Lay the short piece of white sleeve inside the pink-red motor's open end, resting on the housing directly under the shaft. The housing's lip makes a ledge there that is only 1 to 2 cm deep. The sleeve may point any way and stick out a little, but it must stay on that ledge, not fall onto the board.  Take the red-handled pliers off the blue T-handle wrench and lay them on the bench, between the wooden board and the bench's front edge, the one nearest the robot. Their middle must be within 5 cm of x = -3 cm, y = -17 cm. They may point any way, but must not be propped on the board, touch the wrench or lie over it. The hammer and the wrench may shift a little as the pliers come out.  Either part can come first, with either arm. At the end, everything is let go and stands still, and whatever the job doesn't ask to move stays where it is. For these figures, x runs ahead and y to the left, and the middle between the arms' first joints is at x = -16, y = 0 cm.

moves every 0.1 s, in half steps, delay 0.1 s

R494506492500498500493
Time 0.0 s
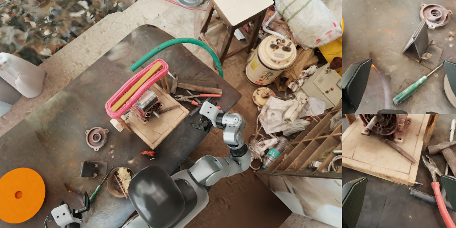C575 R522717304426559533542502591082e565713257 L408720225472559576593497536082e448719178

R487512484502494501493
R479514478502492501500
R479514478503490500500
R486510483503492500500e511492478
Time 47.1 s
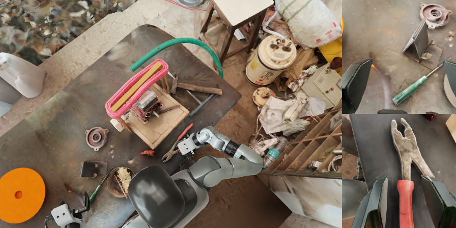C575 R507750270436570469452495588036e571702256 L408720225473559576593497536082e448719178

R519418531
R526410544
R527410553
R519442539
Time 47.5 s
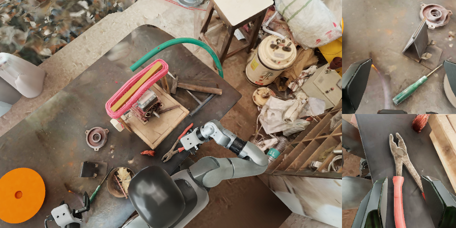C575 R511737274437571468452496587036e573696257 L408720225473559576593497536082e448719178

R511474525
R505496512
R505502509
R505502509
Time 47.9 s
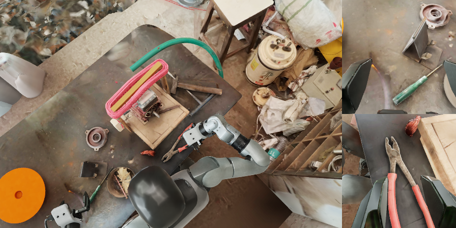C575 R512731277436570469452496587036e574695258 L408720225473559576593497536082e448719178

R505502509
R505502509
R504502508
R504502508
R504502508
R505502507
R505502507
R504502508
R504502508
R504502508
R504502508
R504502508
R504502508
R505502507
R502500504
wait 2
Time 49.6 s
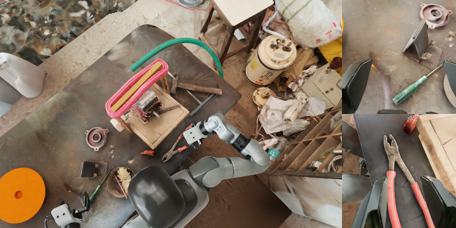C575 R512731278437571469453496588036e574694258 L408720225473559576593497536082e448719178

hold
hold
hold
hold
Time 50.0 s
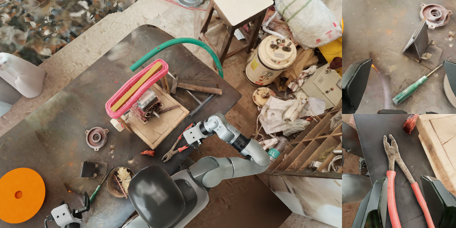C575 R512731278437571469453496588036e574694258 L408720225473559576593497536082e448719178

hold
hold
hold
hold
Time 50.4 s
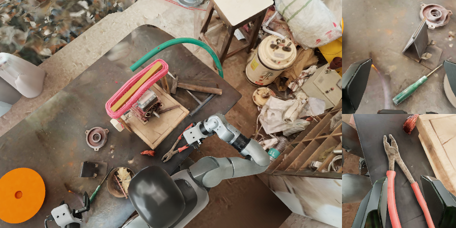C575 R512731278437571469453496588036e574694258 L408720225473559576593497536082e448719178

hold
hold
hold
hold
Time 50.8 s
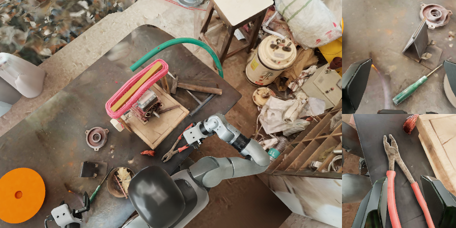C575 R512731278437571469453496588036e574694258 L408720225473559576593497536082e448719178

done
